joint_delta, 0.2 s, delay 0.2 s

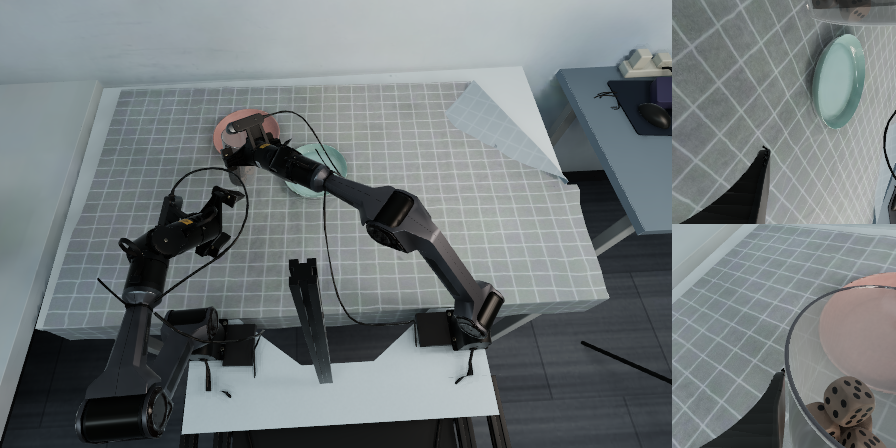R joints 52 136 -122 -23 22 40, 426 222 162, 62 59 -52, 57 -79 -23, 82. L joints 4 44 -31 -34 44 -38, 218 223 188, 62 -36 -69, 56 -42 72, 100. Camera -196 -7 937, 46 0 -89, -4 -100 -2

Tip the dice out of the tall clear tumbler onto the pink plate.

R412427547853474329459 L541633402369558436500
